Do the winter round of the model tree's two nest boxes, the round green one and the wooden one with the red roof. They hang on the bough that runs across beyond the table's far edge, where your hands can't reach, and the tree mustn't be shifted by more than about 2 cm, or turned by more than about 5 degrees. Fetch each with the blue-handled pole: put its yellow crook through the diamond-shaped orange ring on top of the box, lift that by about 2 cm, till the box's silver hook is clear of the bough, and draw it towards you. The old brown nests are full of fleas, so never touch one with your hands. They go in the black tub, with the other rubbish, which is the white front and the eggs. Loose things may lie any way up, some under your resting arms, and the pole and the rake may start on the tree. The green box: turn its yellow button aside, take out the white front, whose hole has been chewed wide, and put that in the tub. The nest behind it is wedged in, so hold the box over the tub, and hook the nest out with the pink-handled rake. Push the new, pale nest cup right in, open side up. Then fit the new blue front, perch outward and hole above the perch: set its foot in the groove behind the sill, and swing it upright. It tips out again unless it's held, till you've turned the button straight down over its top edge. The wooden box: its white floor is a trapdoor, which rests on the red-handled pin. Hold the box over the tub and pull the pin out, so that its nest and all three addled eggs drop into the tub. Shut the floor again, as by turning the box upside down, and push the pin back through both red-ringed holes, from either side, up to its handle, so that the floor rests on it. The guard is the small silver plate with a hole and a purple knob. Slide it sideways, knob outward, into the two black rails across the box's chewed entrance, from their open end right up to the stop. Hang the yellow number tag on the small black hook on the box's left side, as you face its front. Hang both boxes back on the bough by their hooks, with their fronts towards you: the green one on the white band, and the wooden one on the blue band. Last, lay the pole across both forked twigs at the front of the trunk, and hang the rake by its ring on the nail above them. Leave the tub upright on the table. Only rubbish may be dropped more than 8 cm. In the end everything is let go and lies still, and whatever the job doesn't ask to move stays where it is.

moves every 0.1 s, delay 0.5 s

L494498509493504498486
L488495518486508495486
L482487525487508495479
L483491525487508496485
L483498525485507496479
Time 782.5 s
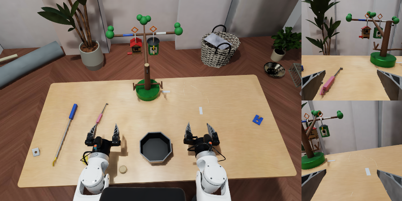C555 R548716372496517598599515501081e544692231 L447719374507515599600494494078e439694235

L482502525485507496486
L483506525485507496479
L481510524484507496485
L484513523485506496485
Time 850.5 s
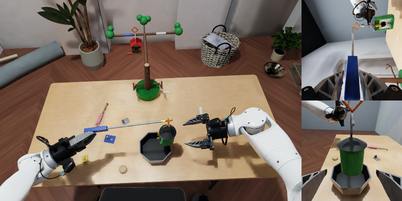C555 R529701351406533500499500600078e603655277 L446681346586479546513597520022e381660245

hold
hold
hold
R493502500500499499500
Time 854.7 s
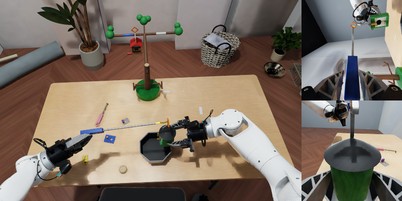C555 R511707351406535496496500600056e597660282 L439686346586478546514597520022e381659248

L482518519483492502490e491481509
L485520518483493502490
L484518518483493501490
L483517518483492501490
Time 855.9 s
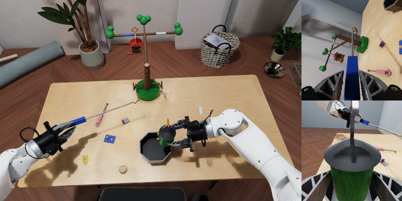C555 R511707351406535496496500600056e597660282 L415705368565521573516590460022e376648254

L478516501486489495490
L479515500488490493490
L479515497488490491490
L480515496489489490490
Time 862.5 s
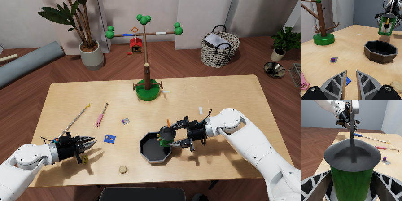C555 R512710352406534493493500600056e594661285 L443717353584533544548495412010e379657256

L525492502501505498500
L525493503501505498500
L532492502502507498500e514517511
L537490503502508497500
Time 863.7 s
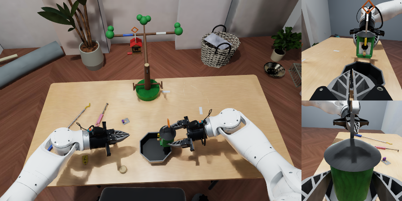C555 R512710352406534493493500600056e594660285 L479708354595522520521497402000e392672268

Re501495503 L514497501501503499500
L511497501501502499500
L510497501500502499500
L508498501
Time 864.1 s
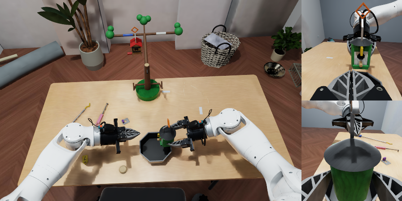C555 R512710352406534493493500600056e595660285 L489706354597520514514499401000e397675273

L507498501501502500500
L507498501
L508498501500502499500
L506498501
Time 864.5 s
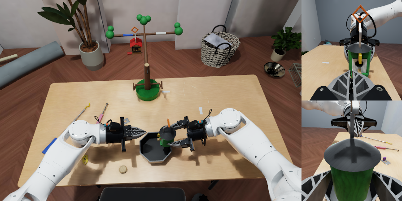C555 R512710352406534493493500600056e595659286 L494705354598518511511499401000e400677276

L503499501
hold
hold
hold
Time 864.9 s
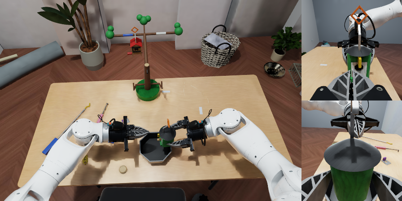C555 R512710352406534493493500600056e595659286 L497704354598517508508500400000e402677278

L507500501
L514502502501500499500
L516501500
L514501499
L509499495
L505499491
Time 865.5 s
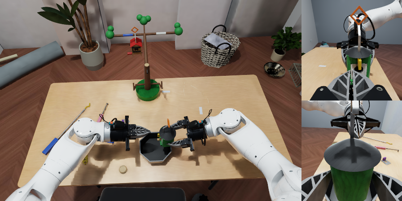C555 R512710352406534493493500600056e595659286 L498704355598517508508500400000e404678278

L501501490
L500502490
L500498489
L500495488
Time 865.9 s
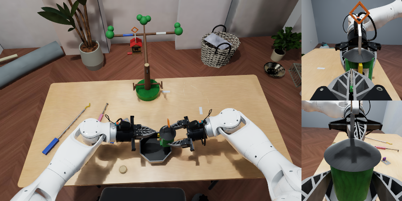C555 R512710352406534493493500600056e595659286 L504704354598515508508501400000e405679278

L490499492
L480504496
L484505499
L492510502499499502514
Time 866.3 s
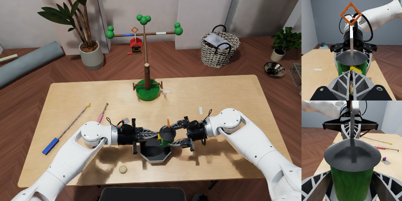C555 R512710352406534493493500600056e595659286 L505704350598516508508500400000e404679276

L495514503499500503514
L495514504500500503510
L496510504500500502515
L497509503500500502515
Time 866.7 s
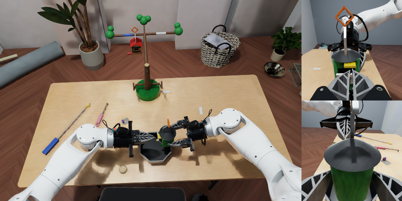C555 R512710352406534493493500600056e595659286 L500704348598516508508501400000e401678274

L498507502500500501508
L499506502500500501500
L499507502
L499507502500500502500
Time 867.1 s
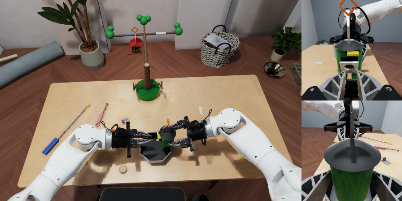C555 R512710352406534493493500600056e595659286 L498710350598520508508500400023e402678275

L499505501
hold
hold
hold
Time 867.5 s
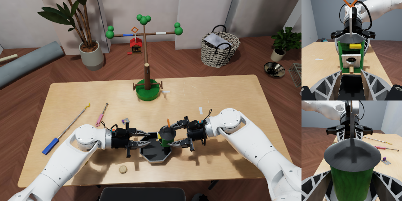C555 R512710352406534493493500600056e595659286 L497713350597522508508500400028e402678275

hold
L505502501500500497500
L509503501500499495500
L510504500500499495500
L507503500500499496500
L507503500
L507502500
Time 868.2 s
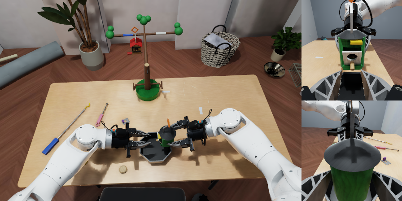C555 R512710352406534493493500600056e595659286 L498713351597521508508501400028e403679276

L507502500
L507501500
L505501500
L502500500500500499472
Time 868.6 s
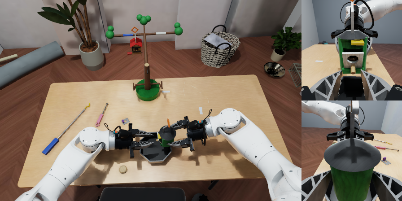C555 R512710352406534493493500600056e595659286 L501714351598516510510500400028e406681276

L500500500500500499472
L500499500500500500486
L500499500500500500493
L500499500500500500493
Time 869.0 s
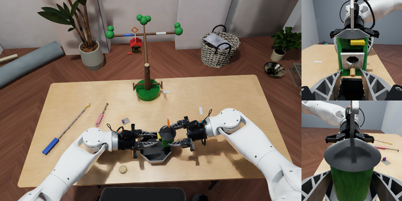C555 R512710352406534493493500600056e595659286 L504715351598516509510500400028e407682276

L499499500500500500493
hold
hold
hold
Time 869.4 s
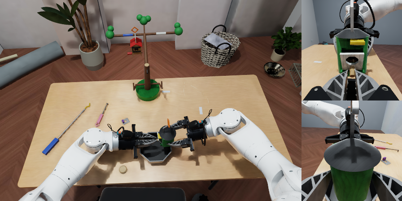C555 R512710352406534493493500600056e595659286 L504715351598515510510500400008e407681277

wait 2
L500498500499500507493
L500494500498500514493
L499493500501501501493
L499494500503501486493
L497503500501499483493
L496502500501499484493
L491503499500499491493
L488503499
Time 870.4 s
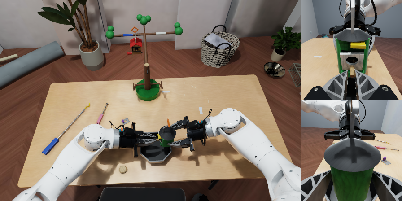C555 R512710352406534493493500600056e595659286 L503712351598519509509501400008e407681277

L487501499
L487502499
L492502499
L498505500
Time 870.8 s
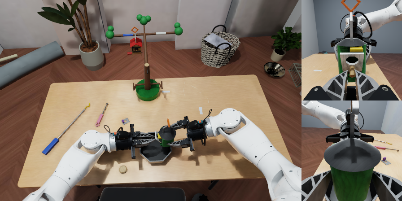C555 R512710352406534493493500600056e595659286 L501712351600501509509500400008e409683276

L502507500
L504508500
L505508500
L505507500
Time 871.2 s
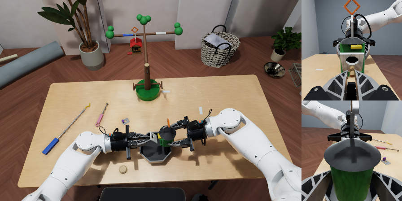C555 R512710352406534493493500600056e595659286 L497712351600501510510500400008e408683275

L504506499
L503504499500501500523
L502502500500501500523
L502500500500500500516
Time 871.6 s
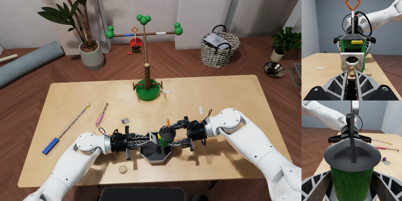C555 R512710352406534493493500600056e595659286 L497715351600501510510500400008e409683275

hold
hold
L500502499
hold
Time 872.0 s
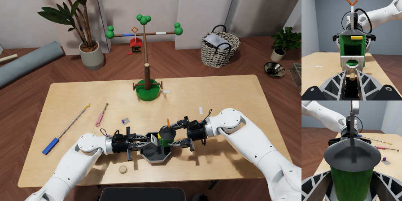C555 R512710352406534493493500600056e595659286 L498717351600501509509500400028e410684276

hold
hold
hold
hold
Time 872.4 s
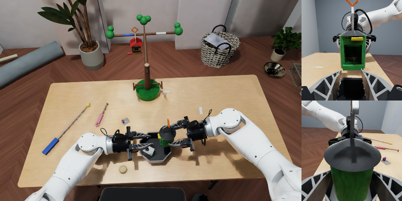C555 R512710352406534493493500600056e595659286 L498716351600501509509500400029e410683276

R501501500 L488491501499499502500
R502502500 L476483502498498503500
R501502500 L480484503
R501503500 L482497508497494505500
R502503499 L475505515493490509500
R502504499500500501490 L469507518492489511500
R502504499 L471507518492488511500
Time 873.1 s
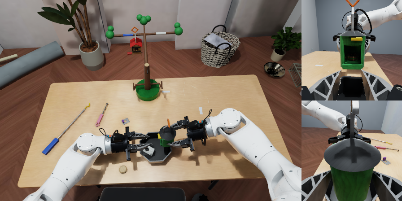C555 R512710352406534493493500600056e595659286 L493713351599504511511498401029e406682274

R502504500499501501490 L471508518492488511500
R501503500 L471508517492488511500
L471507518493487510500
L472506518493487510500
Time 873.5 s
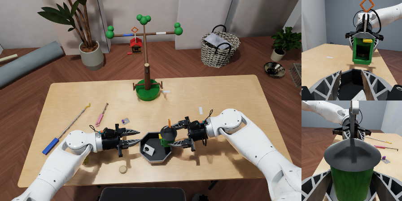C555 R513711352406534493493500600056e595659286 L484715357596516522524491403029e400678271

L472506518493487510500
L471505518493487509500
L471506519494486509500
L471505520494486509500
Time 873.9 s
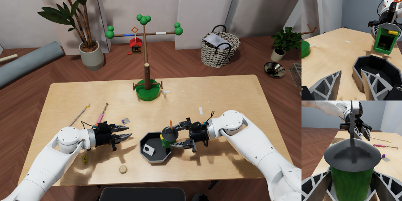C555 R514713352406534494494501600056e595660285 L471720366585538538546485412029e394674269

L472504519494486508500
L471503520495485508500e506506502
L473504520496485508505e509508503
L474505520496485508500
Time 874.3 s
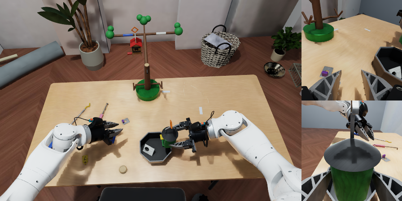C555 R514713352406534494494501600056e595660285 L460724372571552548563485424029e392672269

L475505518496486507500
L479502516498488506500
L484502513498490505500
L492500508499495502500
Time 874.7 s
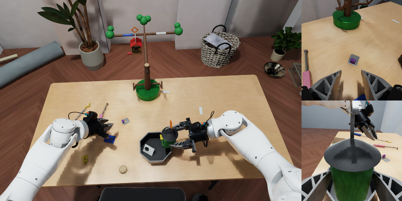C555 R514713352406533494494501600056e595660285 L448728380551565556580488441031e393673270

L493499507500496501500
L490500508500494502500
L492500508499495502500
L494499506499496502500e498496507
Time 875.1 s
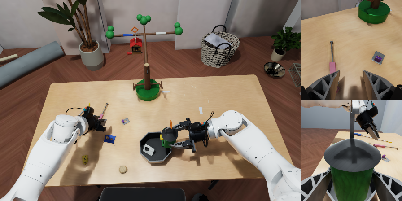C555 R514713352406533494494501600056e595660285 L438731386533573560590495457034e397675272

L494499506500496502500e497495506
L493500505500497502500
Re502495502 L494500505499497501500
Re502495502 L495500505499497501500
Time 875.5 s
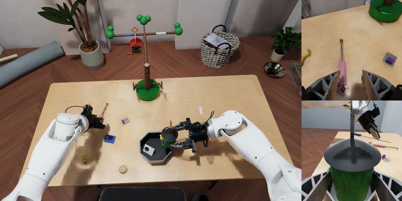C555 R514713352406533494494501600056e595660285 L435731389526574562593497464034e398676274

R502501500 L498499504
L500498502
L500497502
L501497502
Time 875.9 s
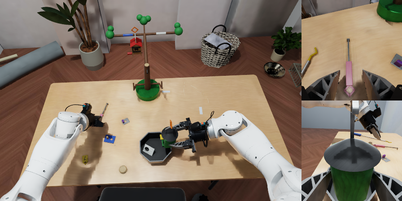C555 R513712352406532494494501600056e595660286 L432732390521576562595499468034e399676275

L501498502
L501498502
L500498501
hold
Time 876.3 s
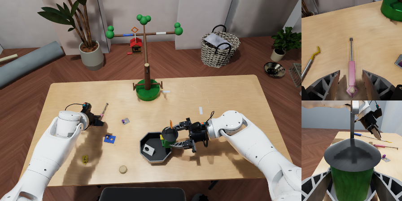C555 R514713352406533494494501600056e595659286 L432732391520576562595500469034e399676276

hold
hold
L501507503
L501512505500499500500
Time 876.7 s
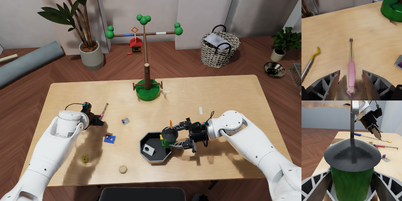C555 R514713352406533494494501600056e595659286 L432732391520576562595500469034e400676276

L501512503
L500510503
L500509503
L501509502
L501508502
L501508502e499496505
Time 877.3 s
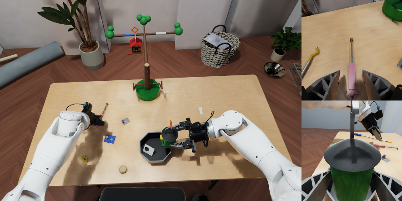C555 R514713352406533494494501600056e595659286 L432735393520576562595499470034e401676277

L501506502e497496504
L498505501
L498505501
L499504500500499501466
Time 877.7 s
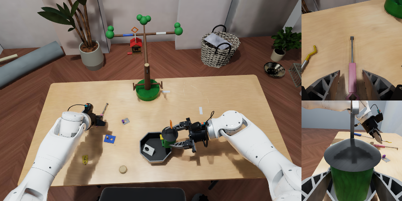C555 R514713352406533494494501600056e595659286 L432738394520576562596500470034e402677279

L500502500500499501466
L501501500500500500481
L500501499500500500488
L500501499500500500488
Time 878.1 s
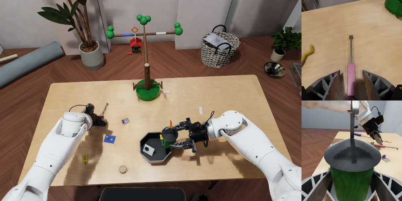C555 R514713352406533494494501600056e595659286 L432740395519576563596500471027e402676280

L499502499500500500488
hold
hold
hold
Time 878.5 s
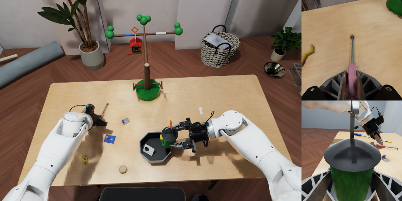C555 R514713352406533494494501600056e595659286 L433740395519575563596500471013e402676280

hold
L499487499
L500472499
L507466496500505501490
L515471491498510502490
L522478485497514504490
L526481482497516505490
L517488488498511503490e486482505
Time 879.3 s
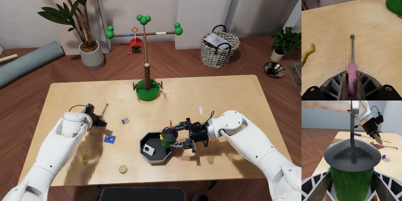C555 R514713352406533494494501600056e595659286 L432736394519576562596500471013e401675279

L517488489499511502490e486480506
L521486482498515504490
L519488487499511503490
L517488488499511503490
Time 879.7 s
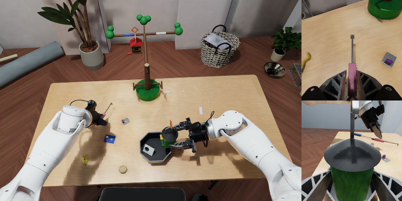C555 R514713352406533494494501600056e595659286 L441727386526581553588502453013e395669280

L522487482497515503490e491479509
L517487489499511502490e492481509
L516488488500512502490
L523487481498516502490
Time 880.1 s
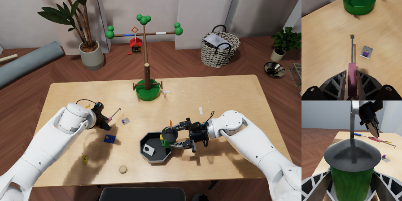C555 R514713352406533494494501600056e595659286 L447724381531583547580504440013e391664282

L517488488499511501490
L517488488500511501490
L521487481499515501490
L518488487499512500490e497483509
